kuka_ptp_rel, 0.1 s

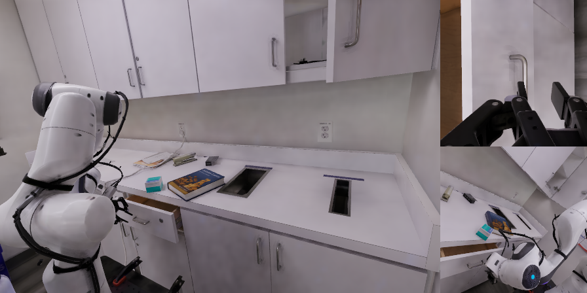R joints 24 32 33 -128 -78 121 35, 378 350 -71, 54 -35 -77, -81 5 -59, 32. Camera -167 -535 492, 83 49 -27, 48 -87 -10

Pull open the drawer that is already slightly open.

PTP_REL {A1 0.21, A2 0.41, A3 -0.22, A4 0.28, A5 -0.42, A6 0.04, A7 -0.01}
GRIP(31.8)
